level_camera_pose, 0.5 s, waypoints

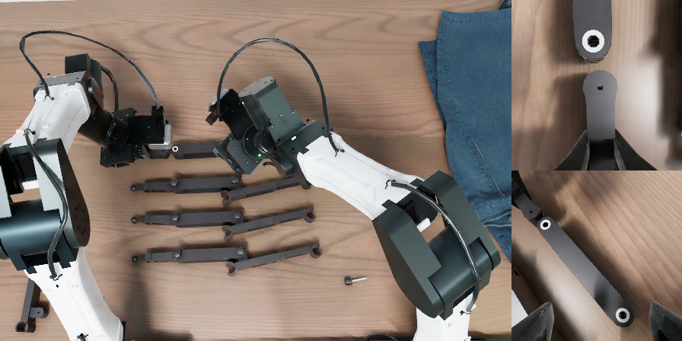R -67 828 354, -58 75 33, 60 12 79, 59. L -235 879 353, 34 94 0, 4 -1 -100, 13. Camera 907, -2 94 34, 100 2 0
R483707339442575533560512579059 L441720338534594500504499400013

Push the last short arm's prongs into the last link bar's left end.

R482708341429569512524508597059 L441720338534594500504499400000
